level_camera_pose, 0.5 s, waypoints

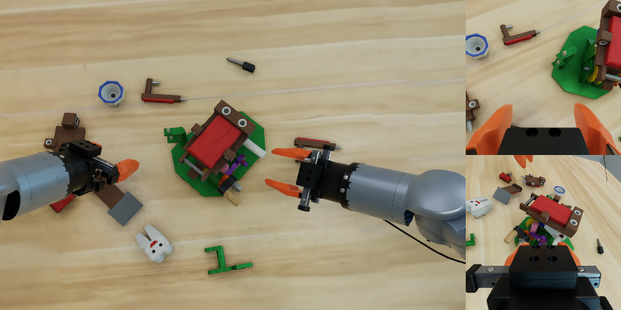R 64 618 172, -75 55 36, 24 -28 93, 39. L -187 614 189, 35 82 45, 89 -13 -44, 64. Camera 756, 0 95 30, 100 0 0
R516654293425555536524472593039 L453653297535582545589487456064

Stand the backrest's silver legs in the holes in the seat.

R515639283417555511474445580040 L422670307504599514600497492064
